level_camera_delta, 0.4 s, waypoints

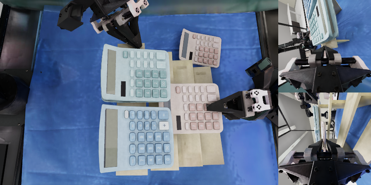R 162 483 80, -100 -2 -1, -2 100 0, 12. L -23 432 232, 51 64 -57, -69 70 17, 0. Camera 680, -3 97 24, 100 4 0

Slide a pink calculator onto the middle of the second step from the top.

R475504511498528487488 L498505499500501502500
